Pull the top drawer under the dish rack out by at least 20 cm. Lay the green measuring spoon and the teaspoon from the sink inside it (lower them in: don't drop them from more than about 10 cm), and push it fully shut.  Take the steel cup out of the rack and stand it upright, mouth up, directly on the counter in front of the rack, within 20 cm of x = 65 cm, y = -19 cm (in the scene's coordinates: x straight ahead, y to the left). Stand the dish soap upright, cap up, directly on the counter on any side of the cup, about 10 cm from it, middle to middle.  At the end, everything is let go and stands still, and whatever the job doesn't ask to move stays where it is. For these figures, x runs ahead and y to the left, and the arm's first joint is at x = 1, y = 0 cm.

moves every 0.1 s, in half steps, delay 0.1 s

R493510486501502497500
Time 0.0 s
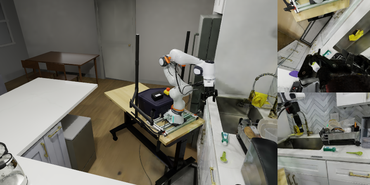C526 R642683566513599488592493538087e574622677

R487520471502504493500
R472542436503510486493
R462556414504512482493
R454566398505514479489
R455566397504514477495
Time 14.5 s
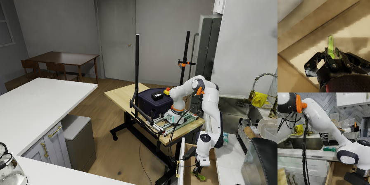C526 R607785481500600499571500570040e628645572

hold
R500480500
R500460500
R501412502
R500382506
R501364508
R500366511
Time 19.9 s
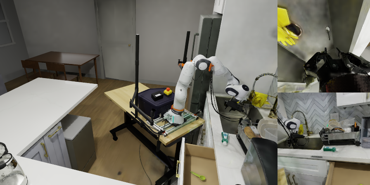C526 R726745646493588547413472541046e637616628

R500578564531436474500
R486588550529436474509
R482592543529436474507
R476598532526446478510
R474602527522454483505
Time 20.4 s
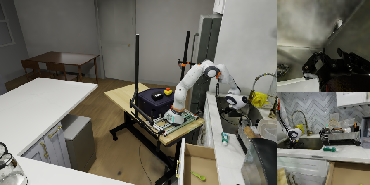C526 R722769659481577561402491480058e654628623

R473592519511472490500
R474582516504486494500
R479554508502496495500
R485536506
R496512501
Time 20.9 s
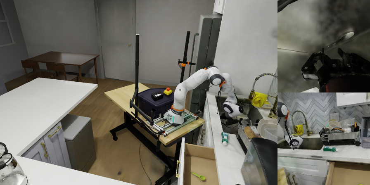C526 R716787662476574563406498467061e664640619

hold
hold
hold
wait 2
R500504504
R500510506
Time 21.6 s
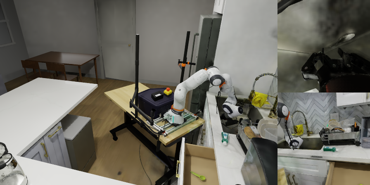C526 R716787662477574563406499467061e665641618

R501516508
R502514506
R503512503
R503512501
R502514499
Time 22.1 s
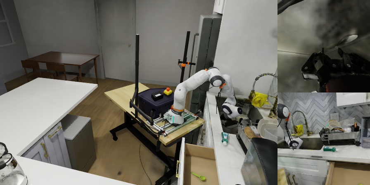C526 R716790663477574563406498467061e666643618

R502516499
R502516499
R502514499
R502514499e505514485
R500500500
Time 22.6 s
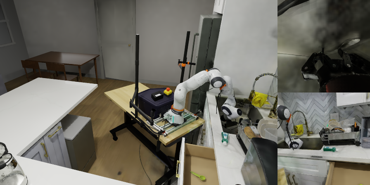C526 R716793663477574563406499467061e667645617

R500500500
hold
hold
R502498499500500500460
R504496499500500500460
